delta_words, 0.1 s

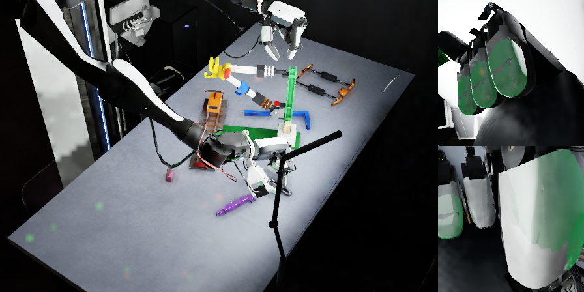R 160 1032 901, 20 96 -17, -67 1 -74, 13, tips 34 91 71, 35 53 75, 22 75 8, 38 73 -4, 53 71 -16. L 178 819 1198, -11 56 -82, 92 -27 -30, 23, tips 27 -98 78, 26 -48 80, 19 -74 16, 36 -73 4, 52 -73 -7. Camera 1044, 0 70 71, 100 0 0

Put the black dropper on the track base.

R up 11 tipaway 0 close 11t500500500i500500500 L right 0 open 6t500501500i500500500
